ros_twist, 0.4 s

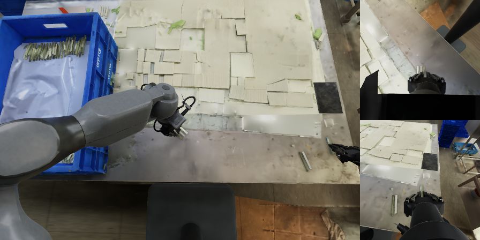R 444 -547 14, 49 7 -87, 16 -99 0, 12. L 486 60 17, -12 -13 -98, -75 66 1, 13. Camera 300 2 848, 28 5 -96, 2 -100 -5

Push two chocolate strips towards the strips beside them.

right_twist: {linear: {x: -0.063, y: 0.093, z: 0.027}, angular: {x: 0.01, y: 0.01, z: 0.16}}
right_gripper: {position: 0.008}
left_twist: {linear: {x: 0.000, y: 0.099, z: 0.073}, angular: {x: -0.27, y: 0.24, z: 0.01}}
left_gripper: {position: 0.013}
